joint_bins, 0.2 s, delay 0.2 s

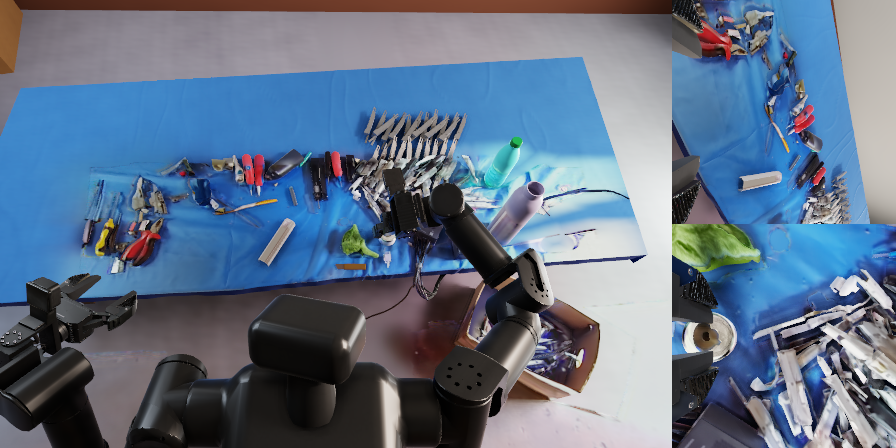R joints -58 -41 54 -87 -131 63 -73, 492 -186 47, 26 4 -97, 17 -98 0, 26. L joints 24 26 73 -152 7 76 -86, 271 438 253, 76 -31 -57, -38 -93 0, 82. Camera -39 -32 1178, 44 0 -90, 0 -100 0

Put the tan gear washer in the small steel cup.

128 128 128 128 127 128 128 123 128 128 128 128 128 128 128 253
